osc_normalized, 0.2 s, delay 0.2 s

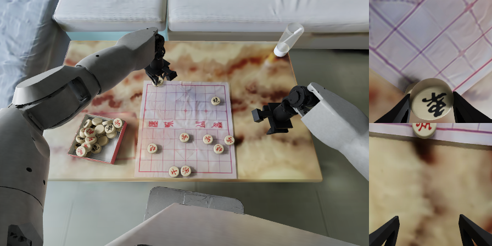R 468 -225 139, -8 13 -99, 97 23 -4, 67. L 650 262 86, -18 0 -98, -82 55 15, 46. Base. Head 8 68. Camera 154 66 822, 37 5 -93, 15 -99 0

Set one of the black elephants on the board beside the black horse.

[0.000, 0.000, 0.000, 0.000, 0.000, 0.000, -0.51, 0.087, -0.067, -0.040, -0.003, -0.001, 0.054, 0.09, 0.000, 0.000, 0.000, 0.000, 0.000]
